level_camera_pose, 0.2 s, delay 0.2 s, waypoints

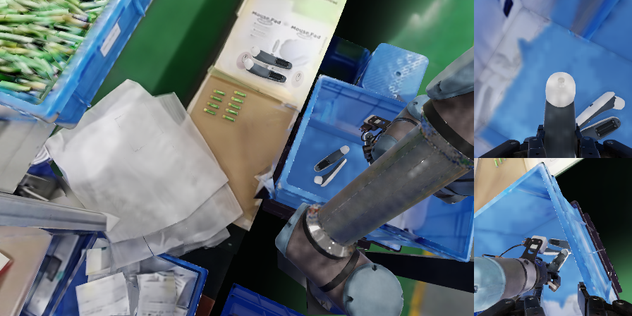R 546 658 394, -35 90 -26, 64 44 63, 42. L 459 937 269, 2 99 -10, -99 1 -11, 33. Camera 903, -1 96 27, 100 1 0
R637664349465590474564544563042 L615734317502599490401501489033

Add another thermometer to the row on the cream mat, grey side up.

R637664349465590474564543564042 L597697327498600493409501541000
